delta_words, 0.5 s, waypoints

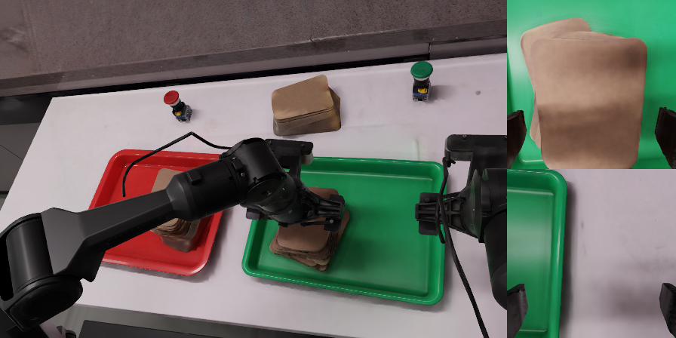R 124 586 232, 7 93 35, 98 0 -19, 99. L -124 629 285, 6 98 17, 96 -1 -28, 99. Camera 716, -27 82 51, 95 31 0

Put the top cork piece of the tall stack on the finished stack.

R right 0 tipaway 0 open 1 L left 141 up 45 away 34 cw 1 tipleft 1 close 1
